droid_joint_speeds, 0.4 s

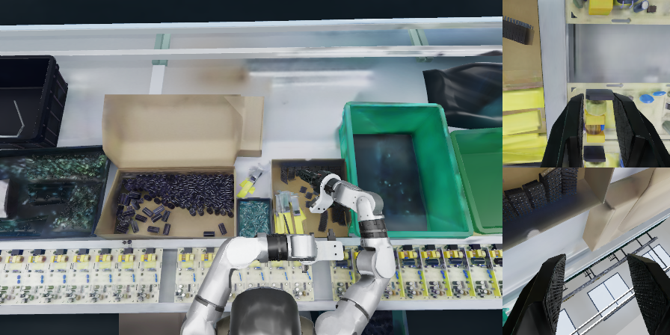R joints -72 -54 35 37 -72 -58 9, 422 -141 152, 61 48 -62, -11 83 54, 45. L joints -112 -4 -78 25 -93 73 -2, 196 -145 89, 4 -25 -97, -100 0 -4, 21. Camera 78 21 1006, 39 0 -92, -1 -100 -1

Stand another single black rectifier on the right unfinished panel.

[0.00, 0.00, 0.00, 0.00, 0.00, 0.00, 0.00, 0.44, 0.02, 0.02, -0.04, -0.01, 0.06, -0.03, -0.05, 0.88]
